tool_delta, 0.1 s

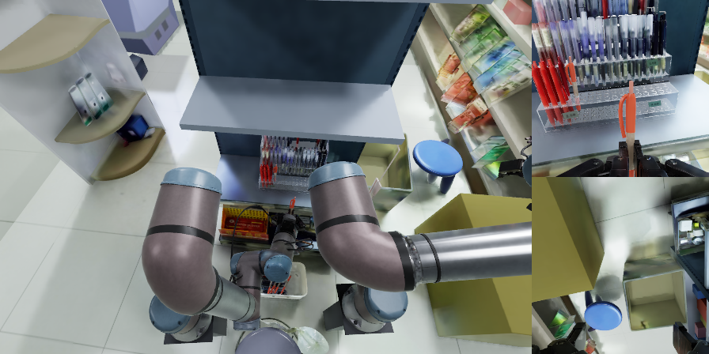R 668 566 374, 19 88 44, -93 1 38, 87. L 80 901 440, 20 50 84, 96 6 -27, 8. Camera 998, -2 82 57, 100 2 0

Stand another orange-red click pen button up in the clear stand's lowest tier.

R500500500500500500501 L514494492500504493492
